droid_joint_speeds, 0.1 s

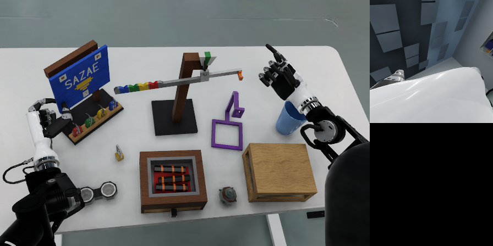R joints 47 -15 43 44 -3 10 6, 614 -150 196, 55 45 71, 81 -9 -58, 94, tips -44 97 190, -35 204 195, -49 123 148, -68 130 137, -88 137 128. L joints -27 34 -28 -64 4 34 -37, 517 373 97, 82 -51 26, 54 84 -9, 7, tips 36 119 188, 39 164 199, 43 125 148, 65 130 140, 85 134 133. Camera 21 201 850, 50 -15 -86, -7 -99 13

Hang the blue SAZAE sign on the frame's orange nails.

[0.00, 0.00, 0.00, 0.00, 0.00, 0.00, 0.00, 0.00, 0.000, 0.000, 0.000, 0.000, 0.000, 0.000, 0.000, 0.000, 0.000, 0.000, 0.000, 0.000, 0.000, 0.000, 0.000, -0.03, -0.01, 0.00, -0.01, 0.00, 0.02, 0.03, 1.00, 0.000, 0.000, 0.000, 0.000, 0.000, 0.000, 0.000, 0.000, 0.000, 0.000, 0.000, 0.000, 0.000, 0.000, 0.000]
